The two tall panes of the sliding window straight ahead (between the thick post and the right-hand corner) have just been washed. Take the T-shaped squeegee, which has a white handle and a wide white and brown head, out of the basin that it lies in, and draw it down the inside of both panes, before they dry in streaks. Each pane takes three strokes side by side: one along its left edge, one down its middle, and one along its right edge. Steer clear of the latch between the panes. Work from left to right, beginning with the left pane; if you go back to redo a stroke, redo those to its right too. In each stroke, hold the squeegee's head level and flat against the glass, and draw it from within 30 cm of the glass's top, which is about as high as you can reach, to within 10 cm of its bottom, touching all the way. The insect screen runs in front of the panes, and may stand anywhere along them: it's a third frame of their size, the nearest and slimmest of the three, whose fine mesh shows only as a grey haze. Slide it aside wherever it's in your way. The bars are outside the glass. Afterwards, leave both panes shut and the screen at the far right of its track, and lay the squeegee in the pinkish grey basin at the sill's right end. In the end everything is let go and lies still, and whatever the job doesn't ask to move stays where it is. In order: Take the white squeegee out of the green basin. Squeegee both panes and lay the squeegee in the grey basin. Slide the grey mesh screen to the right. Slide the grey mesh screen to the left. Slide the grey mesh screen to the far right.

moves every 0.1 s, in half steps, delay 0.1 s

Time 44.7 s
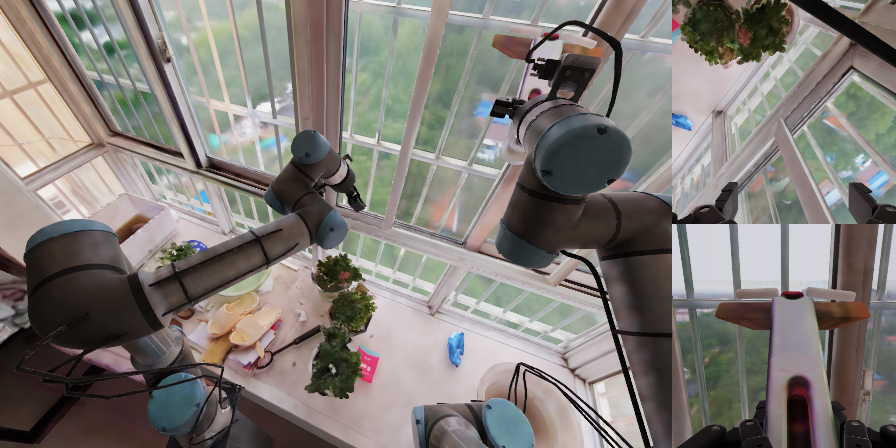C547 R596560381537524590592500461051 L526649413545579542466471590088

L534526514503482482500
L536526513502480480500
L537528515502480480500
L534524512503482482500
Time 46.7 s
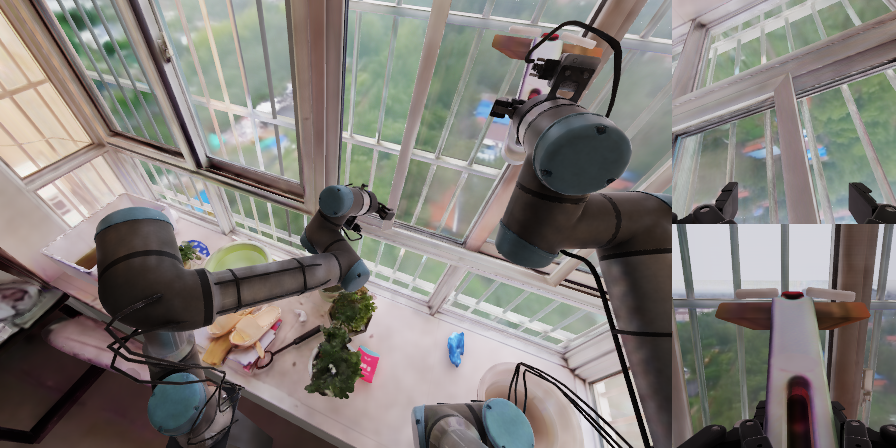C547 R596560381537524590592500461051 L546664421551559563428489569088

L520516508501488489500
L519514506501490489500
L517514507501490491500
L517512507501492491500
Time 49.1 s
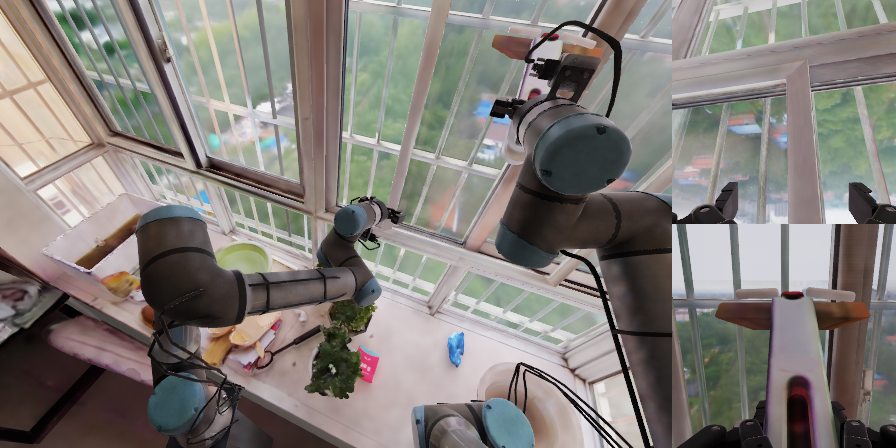C547 R596560381537524590592500461051 L554669423549551571418499558088

hold
hold
L506500511500500500476
L509500522500500500476
L513500532500500500476
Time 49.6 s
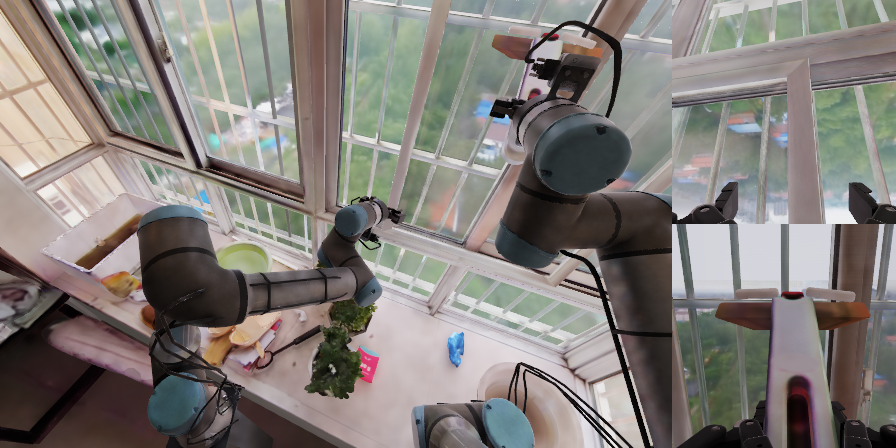C547 R596560381537524590592500461051 L554669424549550571418500557088

L514502542
L515502546500500500485
L511502540
L511502540
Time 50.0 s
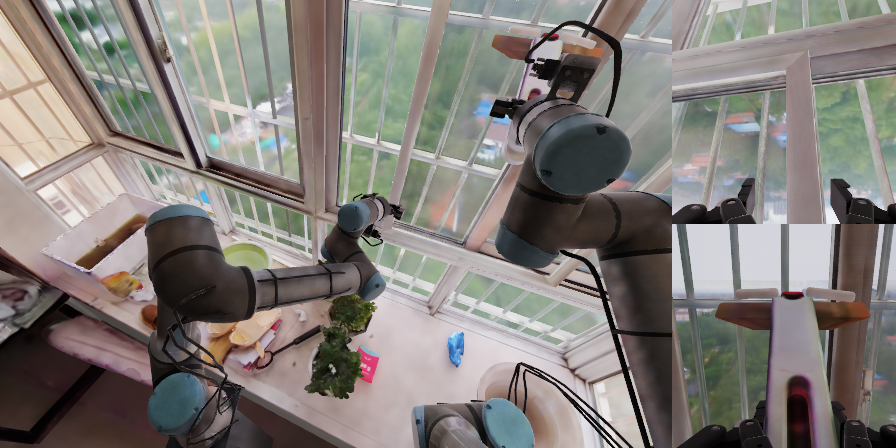C547 R596560381537524590592500461051 L556669429549550571418500557064

L511502540
L515502544
L515502546
L516502547
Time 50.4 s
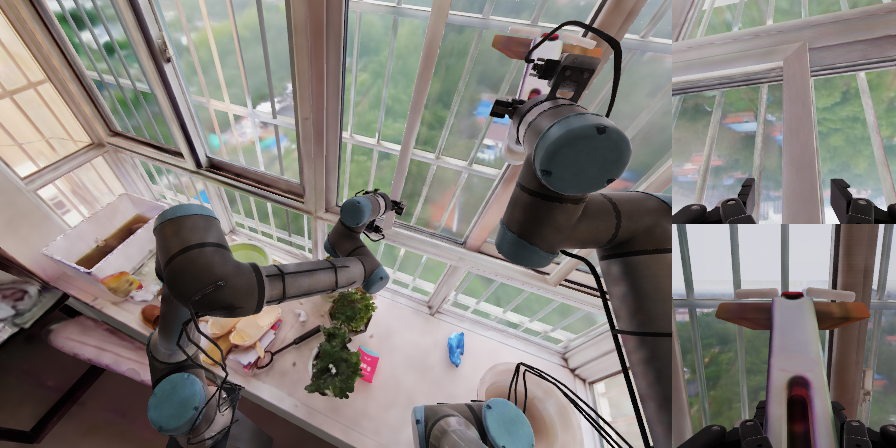C547 R596560381537524590592500461051 L558669433550550571418500557064

L511502540
L511502540
L513502540
L511502534
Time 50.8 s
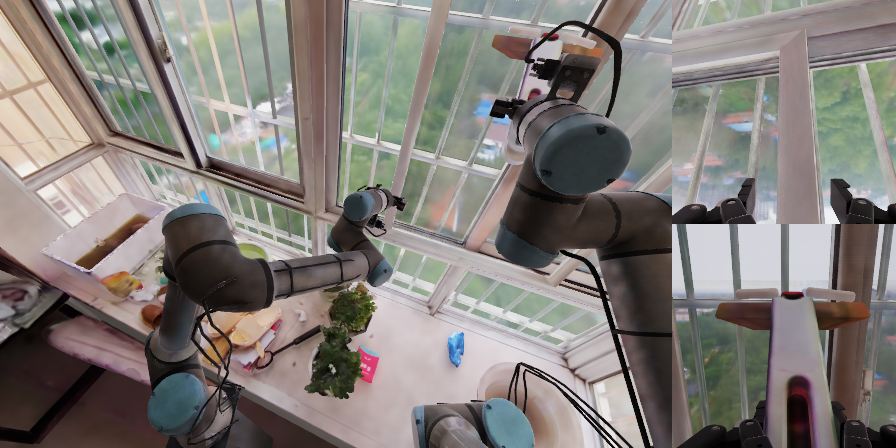C547 R596560381537524590592500461051 L560669439550550571418500557064

L509502528
L510502518
L511502509
L517502501
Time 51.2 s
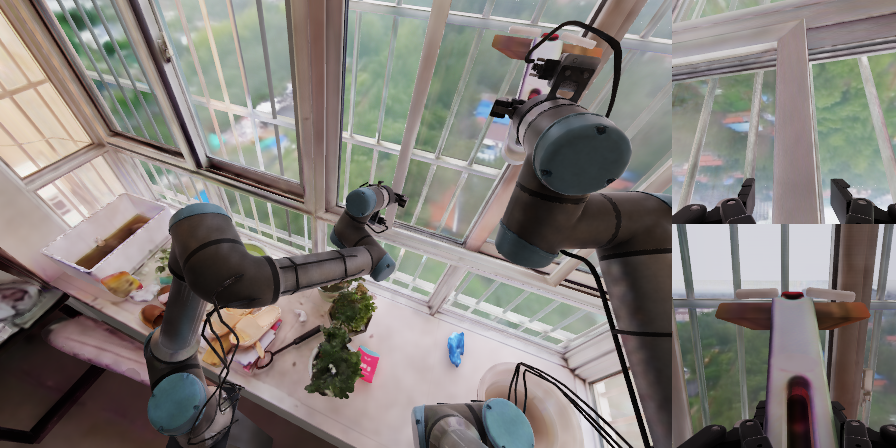C547 R596560381537524590592500461051 L562669441550550571418500557064

L523502494
L532502487
L539500483
L542500482
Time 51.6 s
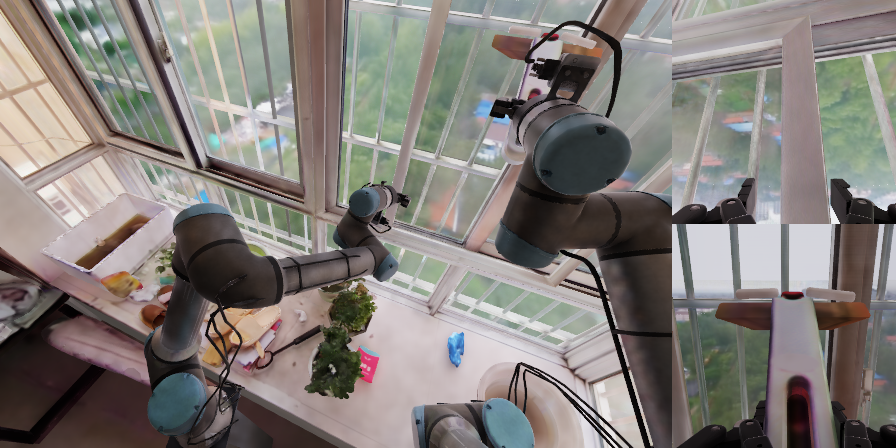C547 R596560381537524590592500461051 L565669441549550571418500557064

L546500478
L546500478
L546500478
L546502478
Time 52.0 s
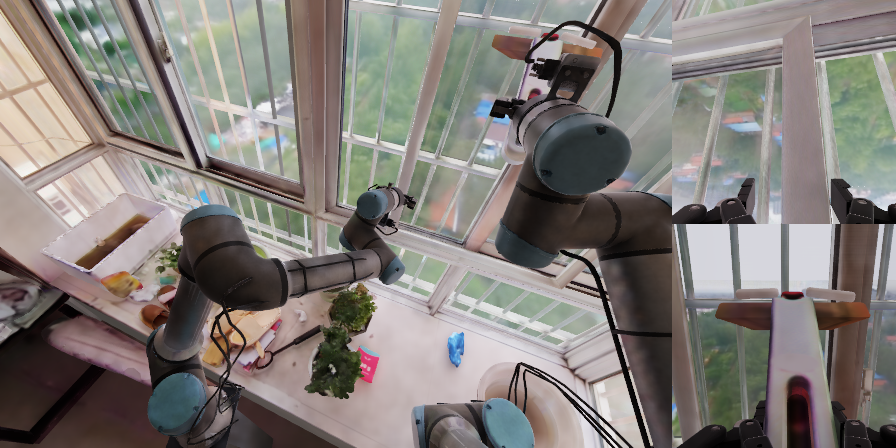C547 R596560381537524590592500461051 L570669438549550571418500557064

L544502481
L544502481
L544502481
L544502481
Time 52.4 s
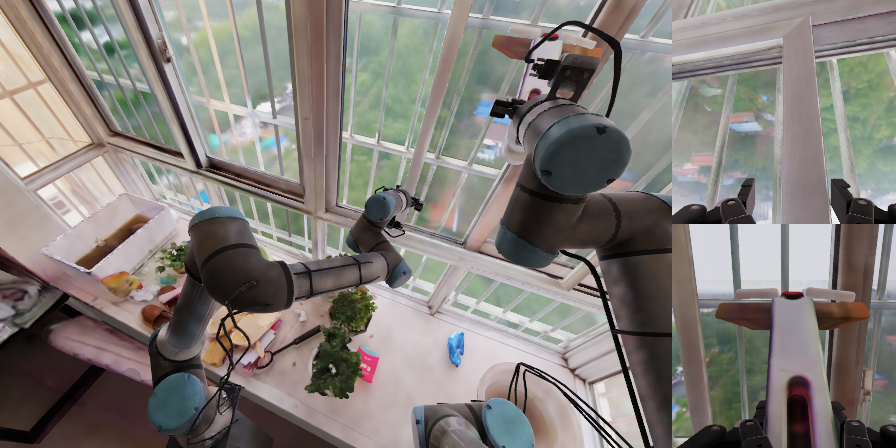C547 R596560381537524590592500461051 L575669436549550571418500557064

L546502478
L546502478
L546502478
L546502478
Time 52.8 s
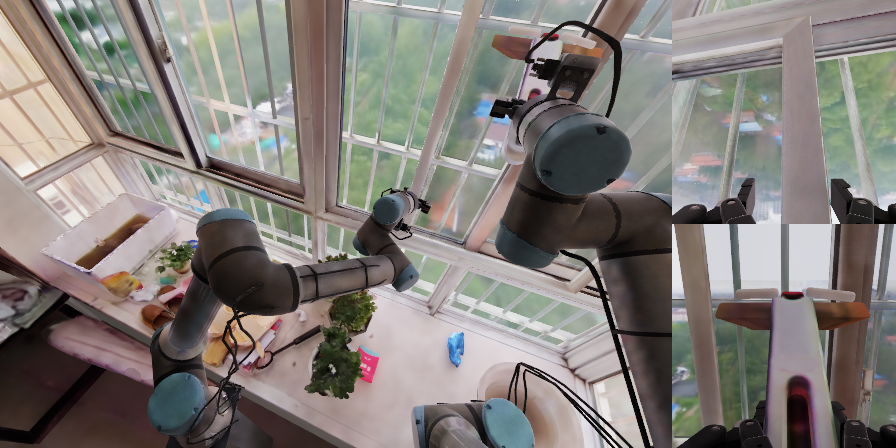C547 R596560381537524590592500461051 L581669434549550571418500557064

L544502479
L544502479
L544502479
L546502478
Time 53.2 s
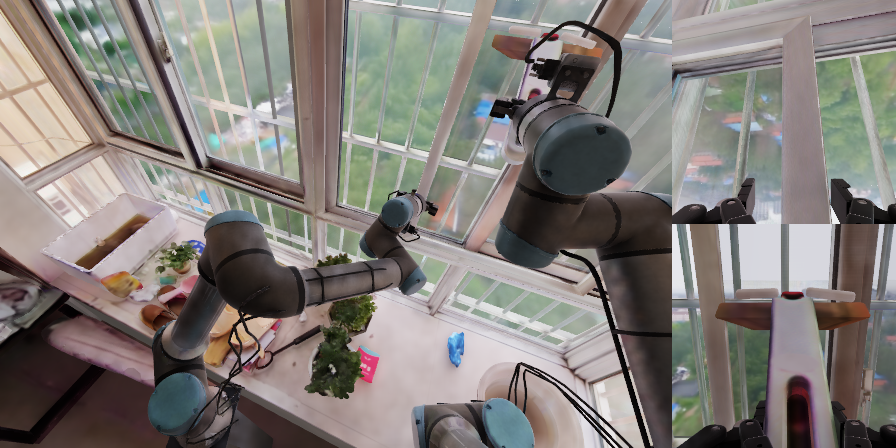C547 R596560381537524590592500461051 L586669432549550571418500557064

L546502480
L546502480
L546502480
L546502480
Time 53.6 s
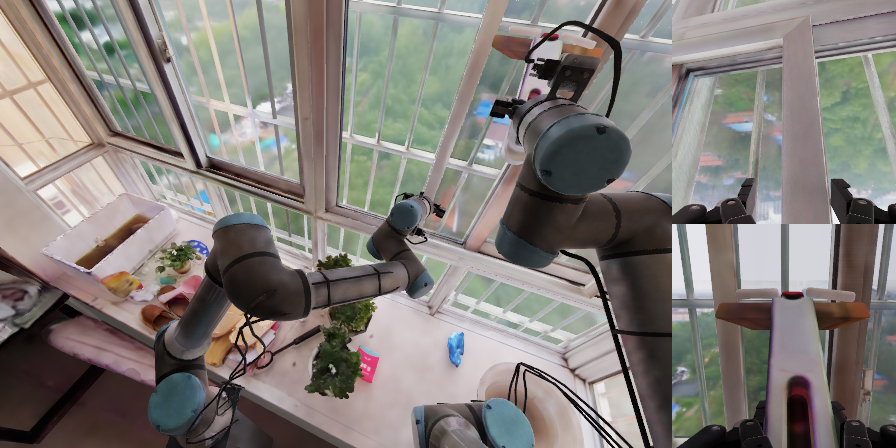C547 R596560381537524590592500461051 L591669429549550571418500557064

L544502479
L544502479
L544502479
L546502478
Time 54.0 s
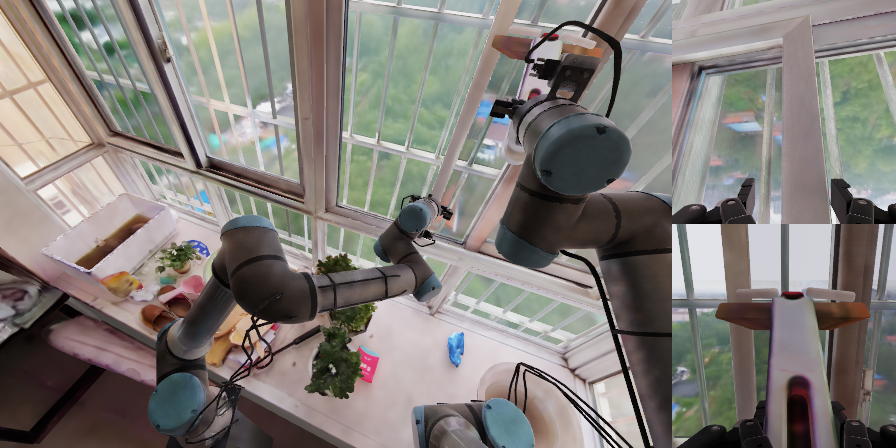C547 R596560381537524590592500461051 L597669427549550571418500557064

L546502478
L546502478
L546502478
L546502478
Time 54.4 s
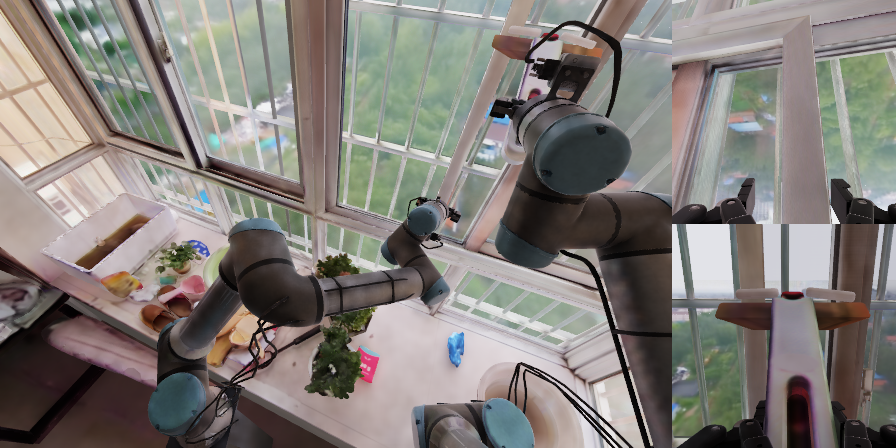C547 R596560381537524590592500461051 L602669425549550571418500557064

L544502479
L544502481
L544502481
L546502480
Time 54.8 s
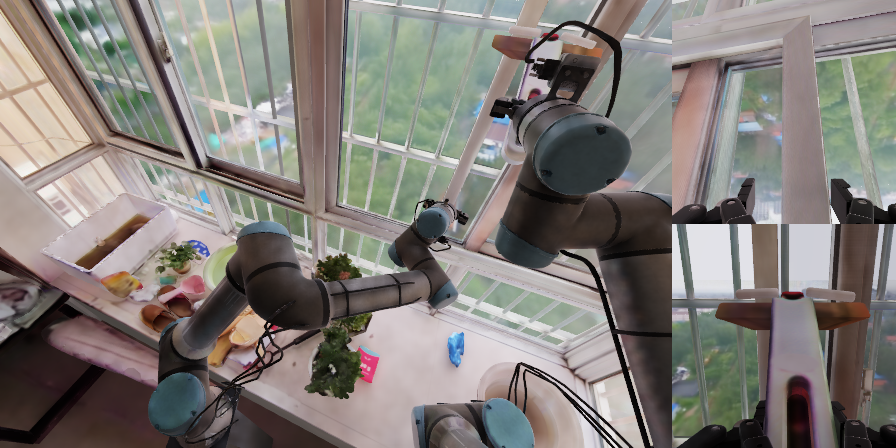C547 R596560381537524590592500461051 L607669423549550571418500557064

L546502480
L546502478
L546502478
L546502478
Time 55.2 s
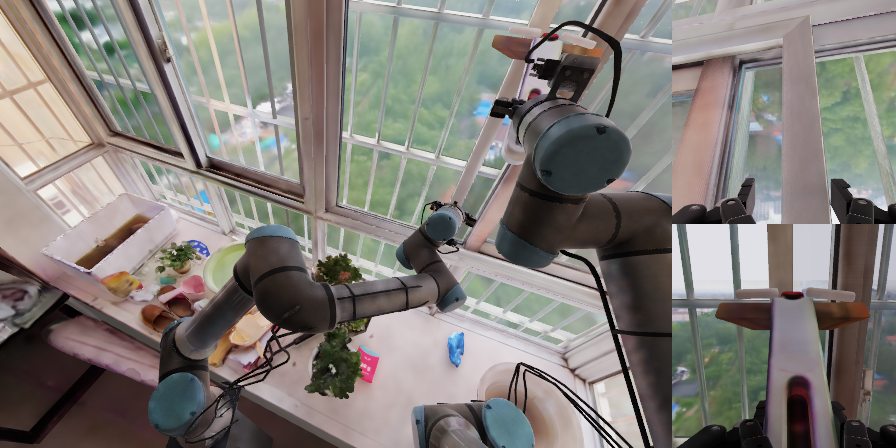C547 R596560381537524590592500461051 L613669420549550571418500557064

L544502479
L544502479
L544502479
L546502478
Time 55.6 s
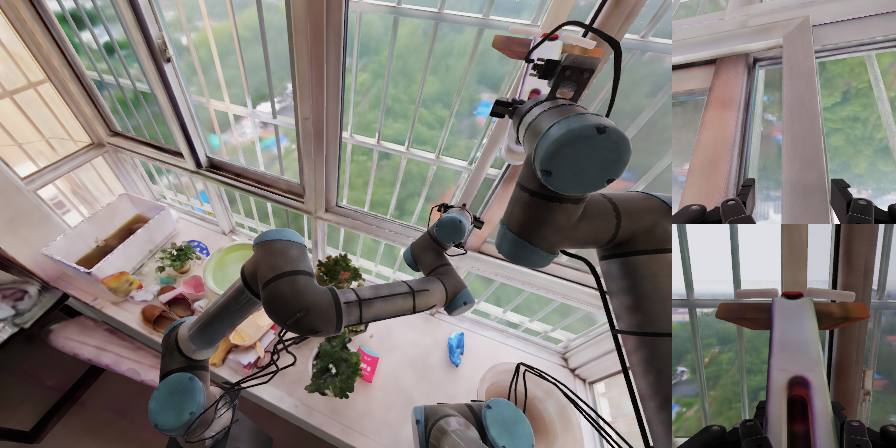C547 R596560381537524590592500461051 L618669418549550571418500557064

L546502478
L546502478
L546502478
L547502478
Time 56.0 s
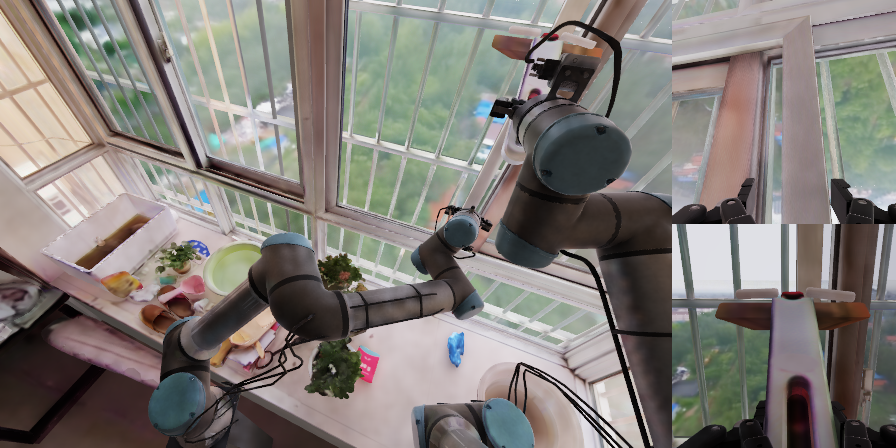C547 R596560381537524590592500461051 L624669416549550571418500557064

L544502479
L544502479
L544502479
L546502480
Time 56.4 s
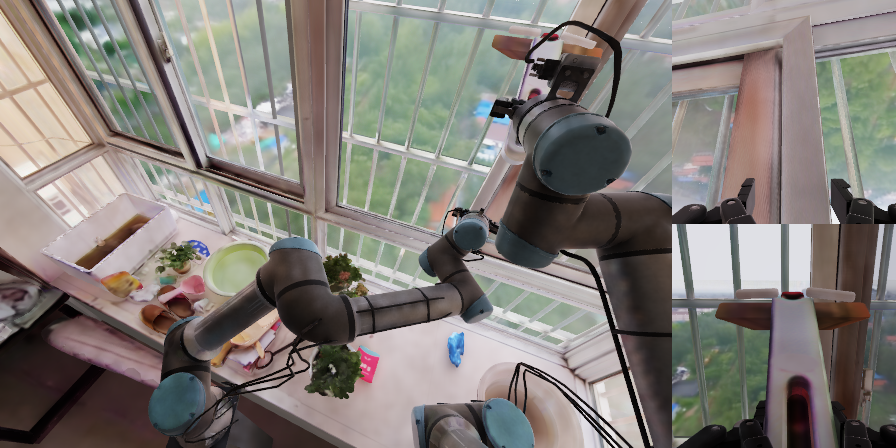C547 R596560381537524590592500461051 L629669414549550571418500557064

L546502480
L546502480
L546502480
L546502478
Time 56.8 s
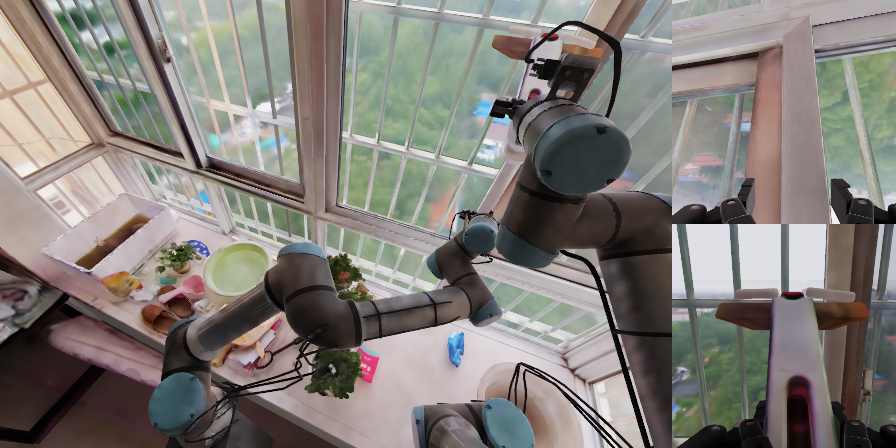C547 R596560381537524590592500461051 L635669411549550571418500557064

L544502479
L533502485
L522502489
L492468469501500502524
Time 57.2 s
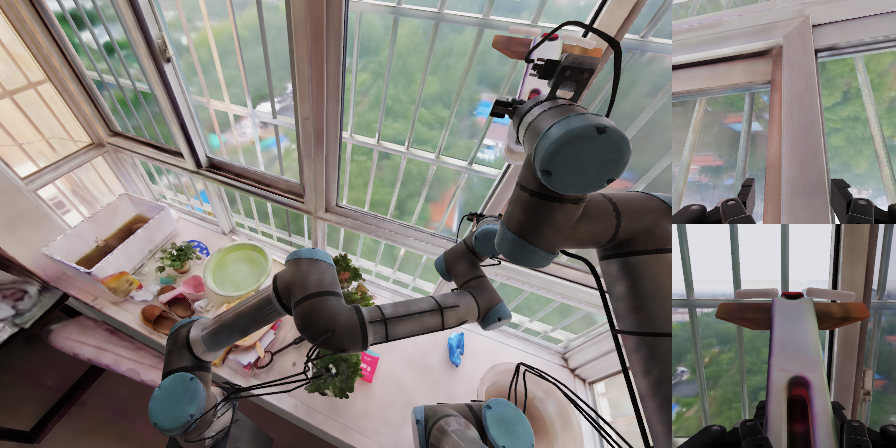C547 R596560381537524590592500461051 L639669409549550571418500557064

L466432448501500502524
L438400428501500502524
L417376416500500500524
L401368413500500500515
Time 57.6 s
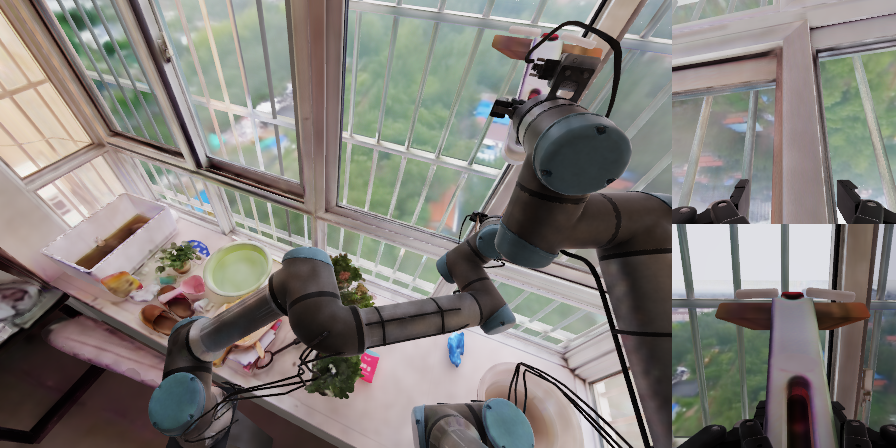C547 R596560381537524590592500461051 L635661403549550571418499557086

L421398434
L417398433
L438428453
L456450468
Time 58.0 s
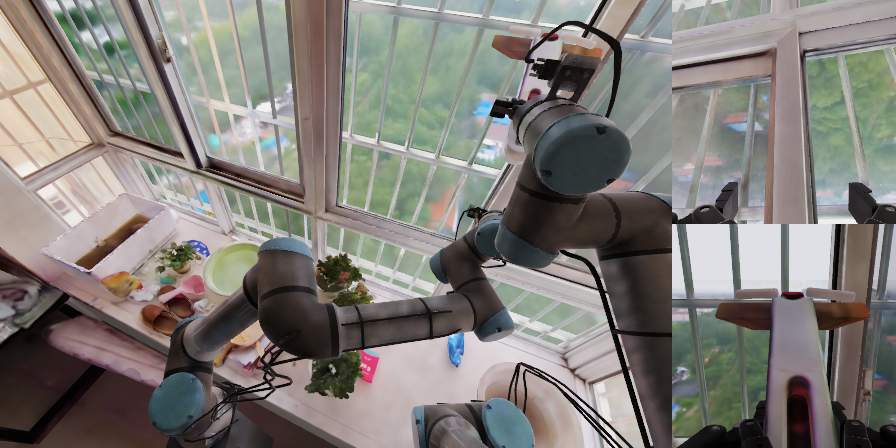C547 R596560381537524590592500461051 L624647394549550571418500557088

L473470482
L484484491
L492490494
L495494497
